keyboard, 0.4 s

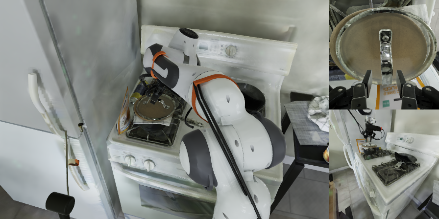R -39 784 805, -35 93 6, -34 -7 -94, 42. Camera 970, 0 73 69, 100 0 0

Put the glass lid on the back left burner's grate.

-
